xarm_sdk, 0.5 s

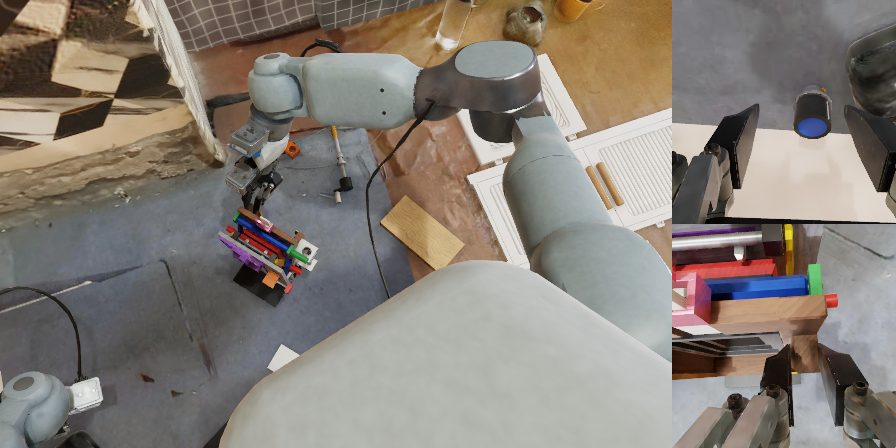R 468 -5 211, -23 45 -86, 89 45 0, 18. L 331 516 129, 13 33 -93, -98 21 -7, 55. Camera 98 18 1202, 25 -15 -96, -52 -85 0
right.set_servo_cartesian([468.1, -4.5, 210.8, -179.7, -30.2, 116.5])
right.set_gripper_position(153)
left.set_servo_cartesian([330.6, 516.3, 129.2, -176.0, 20.4, -100.7])
left.set_gripper_position(462)

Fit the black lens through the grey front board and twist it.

right.set_servo_cartesian([466.2, -3.5, 209.8, -179.5, -30.4, 116.3])
right.set_gripper_position(50)
left.set_servo_cartesian([327.2, 551.2, 117.4, -178.6, 26.4, -103.8])
left.set_gripper_position(470)
